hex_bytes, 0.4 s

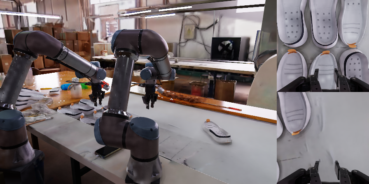R 86 497 1388, 0 100 0, 77 0 64, 40. L -305 494 1442, 3 100 3, 63 -4 78, 39. Camera 572, 0 27 96, 100 0 0

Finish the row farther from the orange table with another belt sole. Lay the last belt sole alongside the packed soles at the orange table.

291A738028008029978B52CD6D37FB7D28028C28A3
